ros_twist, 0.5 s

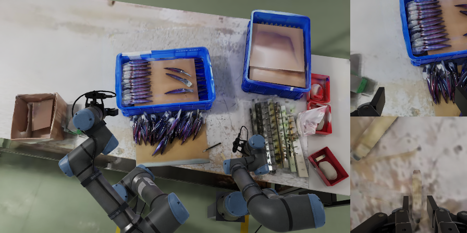R 293 -388 28, 0 0 -100, 95 -31 0, 25. L 375 366 450, 52 3 -86, 2 -100 -2, 88. Camera -122 2 1629, 38 2 -93, 6 -100 0

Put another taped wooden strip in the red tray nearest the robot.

right_twist: {linear: {x: -0.001, y: 0.000, z: -0.010}, angular: {x: 0.00, y: 0.00, z: 0.00}}
right_gripper: {position: 0.026}
left_twist: {linear: {x: 0.000, y: 0.000, z: 0.000}, angular: {x: 0.00, y: 0.00, z: 0.00}}
left_gripper: {position: 0.088}
